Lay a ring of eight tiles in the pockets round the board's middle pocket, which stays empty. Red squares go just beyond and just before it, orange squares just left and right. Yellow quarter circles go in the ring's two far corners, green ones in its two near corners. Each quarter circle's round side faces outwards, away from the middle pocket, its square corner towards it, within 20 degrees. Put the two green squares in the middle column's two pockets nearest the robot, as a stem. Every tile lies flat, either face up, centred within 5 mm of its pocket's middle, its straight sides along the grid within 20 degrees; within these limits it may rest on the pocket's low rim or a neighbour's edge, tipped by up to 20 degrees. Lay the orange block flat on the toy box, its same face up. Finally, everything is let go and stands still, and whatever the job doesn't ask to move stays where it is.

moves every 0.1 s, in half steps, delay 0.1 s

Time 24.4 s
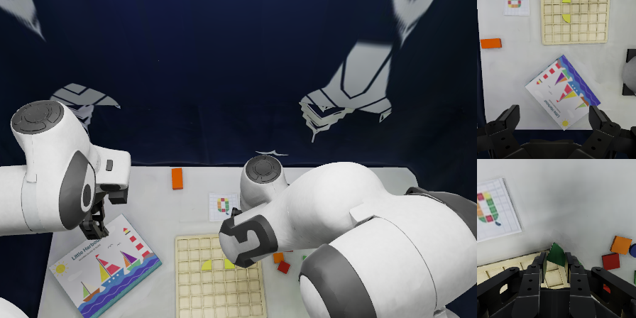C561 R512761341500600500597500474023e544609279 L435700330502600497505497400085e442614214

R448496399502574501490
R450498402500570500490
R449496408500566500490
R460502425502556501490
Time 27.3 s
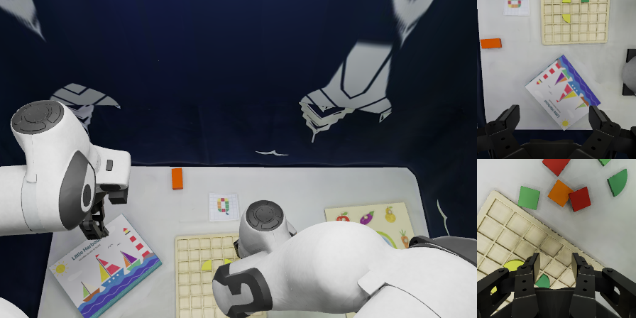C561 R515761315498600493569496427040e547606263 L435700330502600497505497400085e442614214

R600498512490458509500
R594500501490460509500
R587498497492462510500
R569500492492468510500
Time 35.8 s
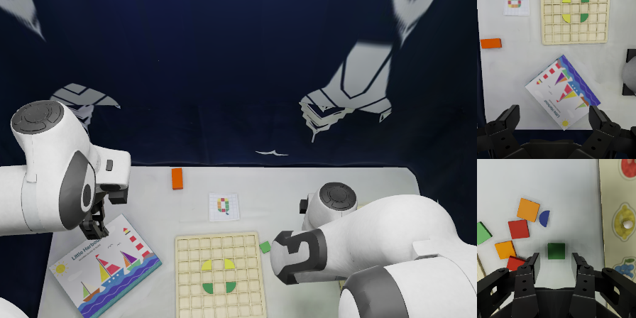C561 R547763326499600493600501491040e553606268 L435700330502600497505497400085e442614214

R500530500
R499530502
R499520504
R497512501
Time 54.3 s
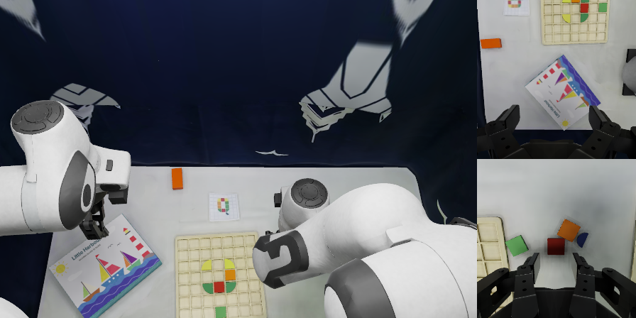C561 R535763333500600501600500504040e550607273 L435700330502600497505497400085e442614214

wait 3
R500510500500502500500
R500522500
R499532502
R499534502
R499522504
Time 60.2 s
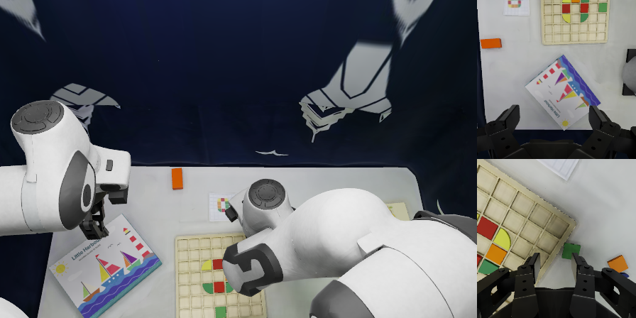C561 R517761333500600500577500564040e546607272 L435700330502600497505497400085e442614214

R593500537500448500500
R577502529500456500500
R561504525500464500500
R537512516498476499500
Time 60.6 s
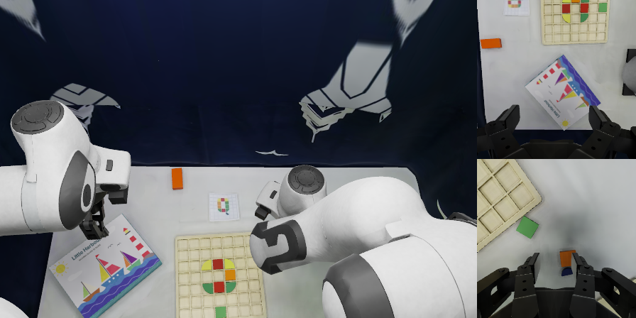C561 R534761339500600500550500587040e550607274 L435700330502600497505497400085e442614214

R524514511500486500500
R509510504
R504504501
hold
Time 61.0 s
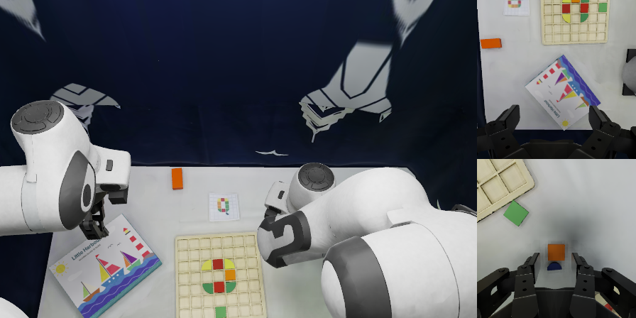C561 R538763341500600500542500591040e550608277 L435700330502600497505497400085e442614214

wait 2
R500510500
R502522501
R501532503
R501534503
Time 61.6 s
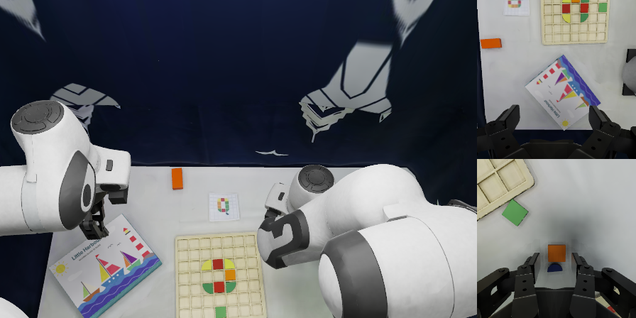C561 R538765341500600500542500591040e550609280 L435700330502600497505497400085e442614214

R499522502
R500512500
hold
hold
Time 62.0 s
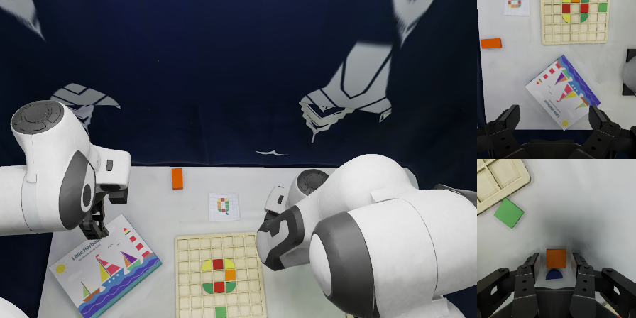C561 R538769341500600500542500591040e548611285 L435700330502600497505497400085e442614214

hold
hold
R499500502497500501472
R499500502500500500472
R499500502500500500476
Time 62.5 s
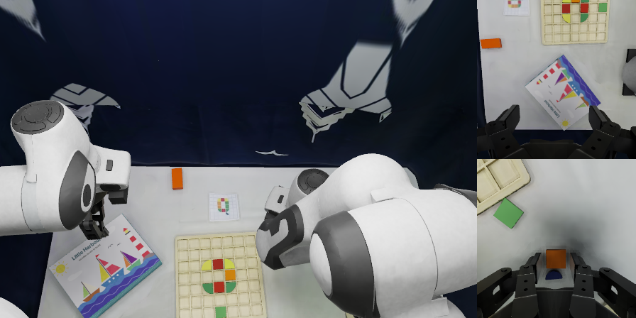C561 R538769341499600500542500591032e548611285 L435700330502600497505497400085e442614214

R501500498500500500485
R500502496498502499488
R500502496498500499488
R499502497498500499488
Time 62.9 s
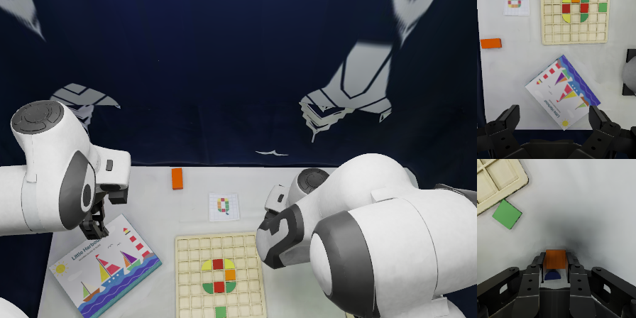C561 R538769342500600500542500591024e548611285 L435700330502600497505497400085e442614214

hold
hold
hold
hold
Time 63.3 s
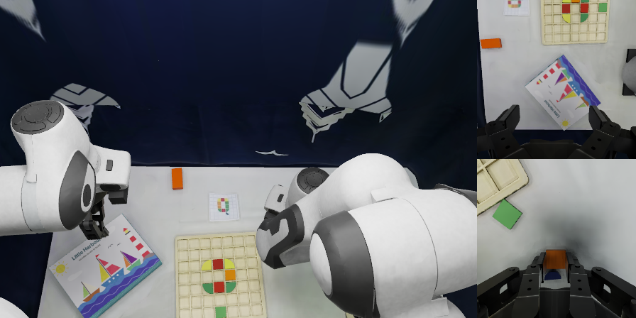C561 R538769342500600500542500591024e548611285 L435700330502600497505497400085e442614214

R501488498
R501474498
R482460491500510500490
R463456484502520501490
R427470466502534501490
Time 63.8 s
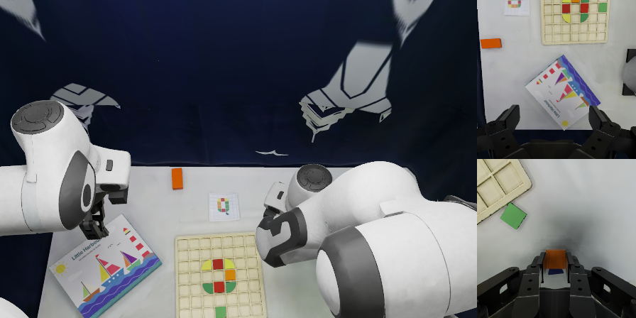C561 R536764340500600499547501588024e549609279 L435700330502600497505497400085e442614214

R409480459502546501490
R390492452500554500490
R385494452500558500490
R385496452500558500490
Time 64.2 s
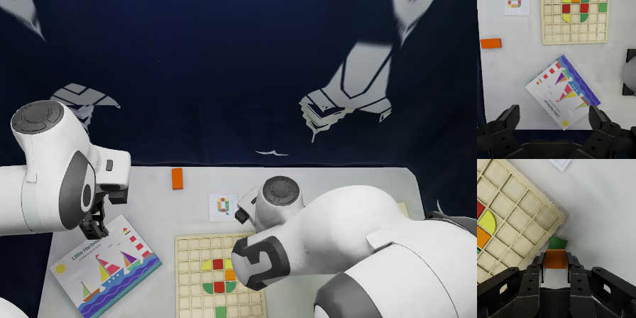C561 R518761331499600500574501567024e546607272 L435700330502600497505497400085e442614214

R385496452500558500490
R391498454500556500490
R393498455500554500490
R413504465500544500490
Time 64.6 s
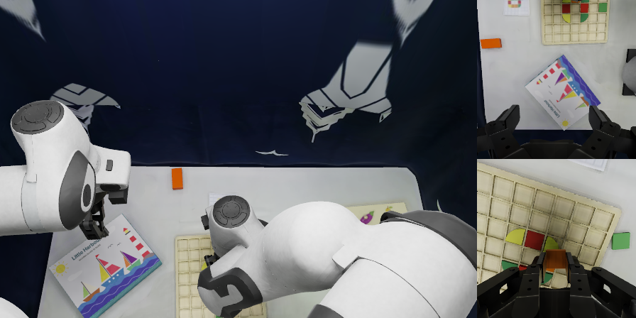C561 R493761320499600499597501525024e540608271 L435700330502600497505497400085e442614214

R429508473500534500490
R458518486503522499490
R472524494502514501490
R489524500502506501490
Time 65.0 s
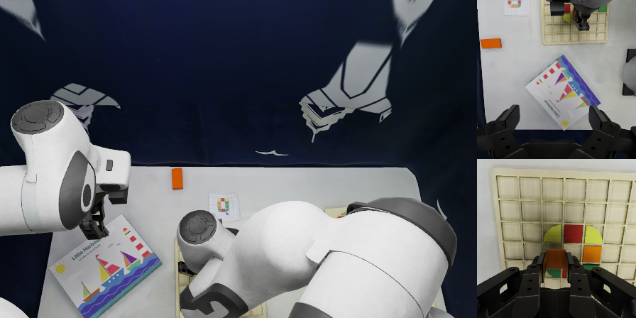C561 R482765315500600500600500507024e535610275 L435700330502600497505497400085e442614214

R495518507
R497510507
R497506503
R497502503
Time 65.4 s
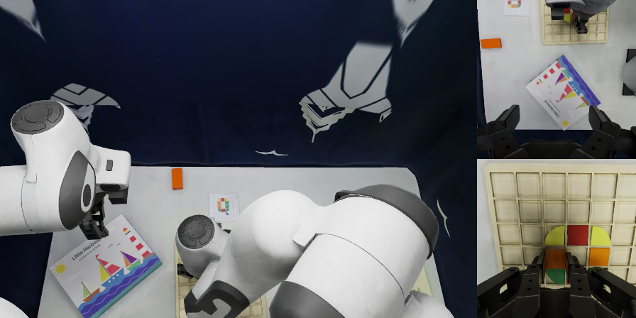C561 R482768315500600500600500507024e533612279 L435700330502600497505497400085e442614214

R498498506
R498498506
R498498506
hold
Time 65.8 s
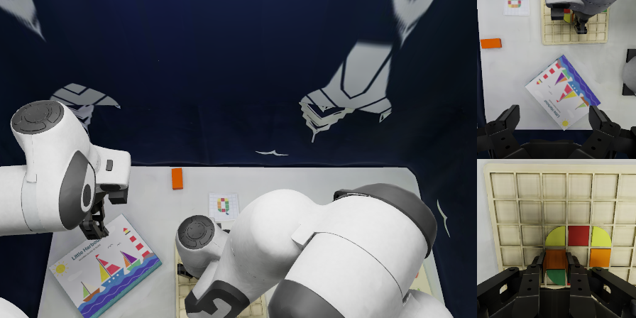C561 R482768315500600500600500507024e533612279 L435700330502600497505497400085e442614214

hold
hold
R500500500500500500514
R500498500500500500512
R500496500500500500512
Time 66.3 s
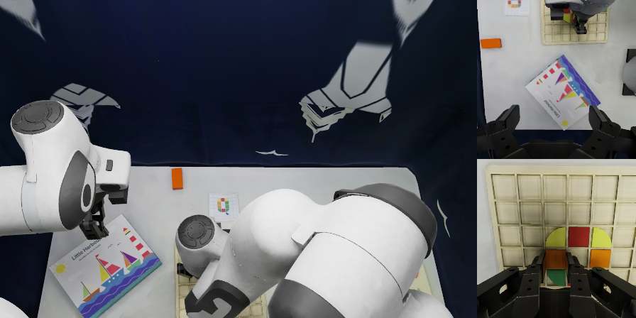C561 R482768315499600500600501507032e533612279 L435700330502600497505497400085e442614214

R500494500500500500505
R500484500
R501476498
R519470507500514500500
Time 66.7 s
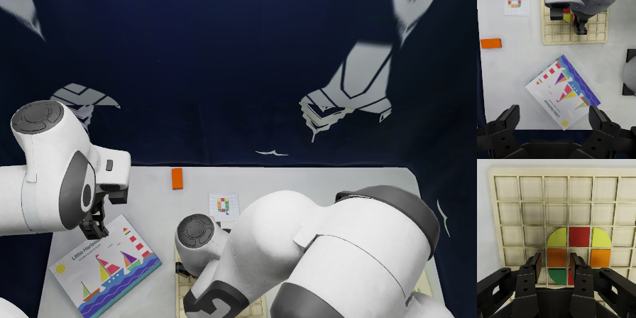C561 R481766316499600500600501507036e534611278 L435700330502600497505497400085e442614214

R536472513500528500500
R566482529500550500500
R580488537498564499500
R594494544498574499500
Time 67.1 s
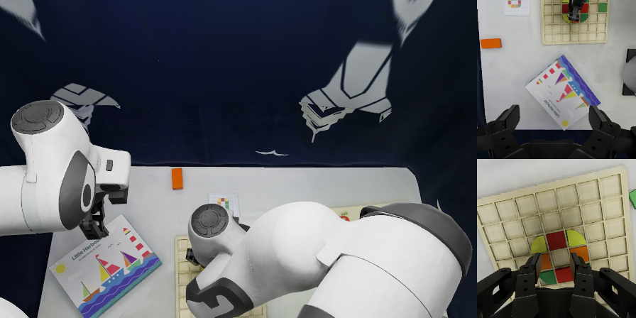C561 R491762320499600500598501479036e539608272 L435700330502600497505497400085e442614214

R597496548500578500500
R594498544501576498500
R591500541501574498500
R573502534501560498500
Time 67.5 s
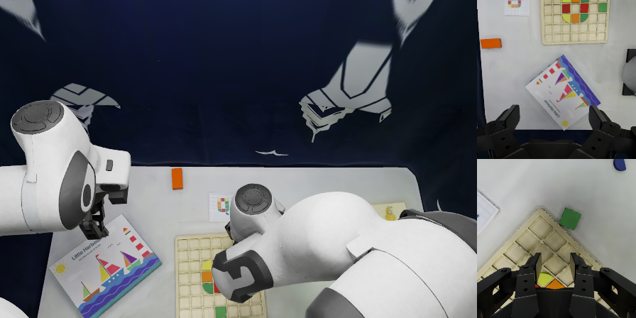C561 R511761329500600500570500429036e544607272 L435700330502600497505497400085e442614214

R560504529500546500500
R536508518500530500500
R524514511500520500500
R507510505500508500500
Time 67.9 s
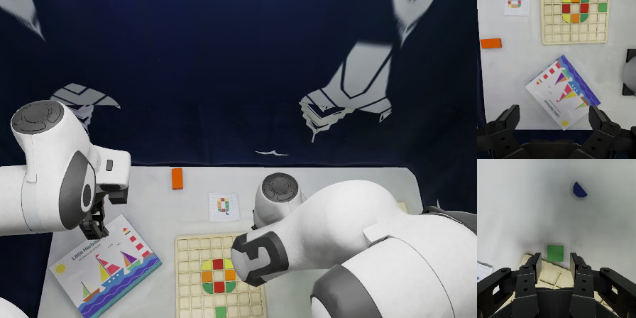C561 R522762334500600500545500411036e546608274 L435700330502600497505497400085e442614214

hold
hold
hold
hold
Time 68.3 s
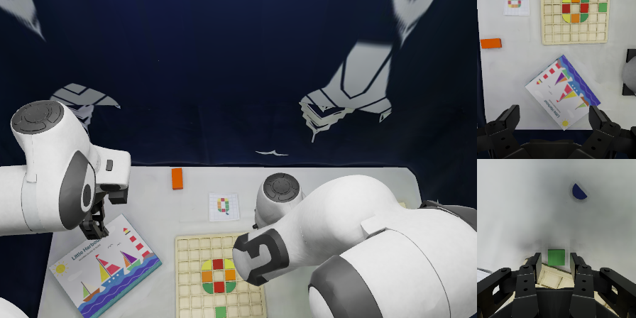C561 R522763335500600500544500410036e546608276 L435700330502600497505497400085e442614214

hold
R499508497
R499520497500502500500
R498530499
R499534502
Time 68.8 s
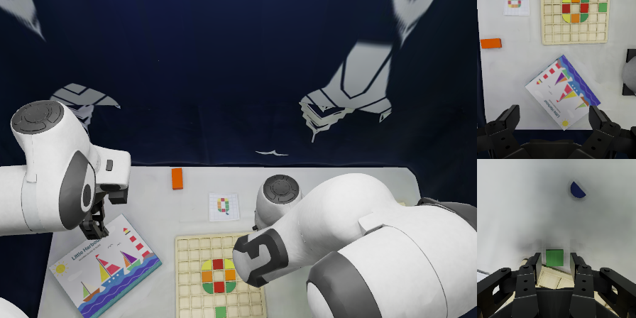C561 R522765334500600500543500410036e545609278 L435700330502600497505497400085e442614214

R500522504
R500514504
R499504504
hold
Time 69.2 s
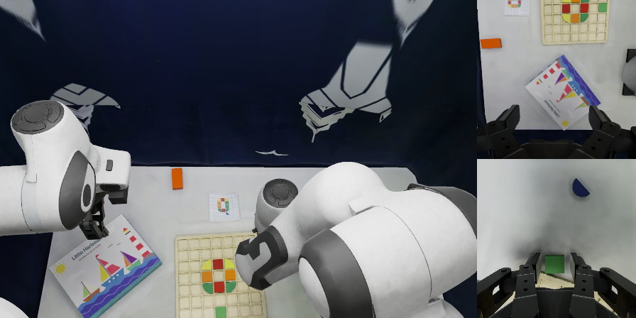C561 R522769335500600500543500410036e544611284 L435700330502600497505497400085e442614214

hold
hold
hold
R499502502502500501476
R500500500502500501476
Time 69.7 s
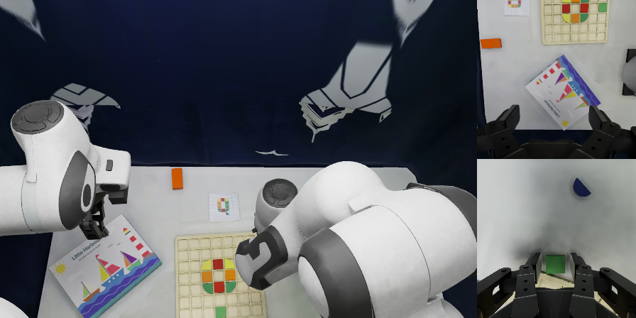C561 R522769335500600500543500410035e544611284 L435700330502600497505497400085e442614214

R500500500500500500479
R501500498500500500488
R500500500500500500488
R501500498500500500488
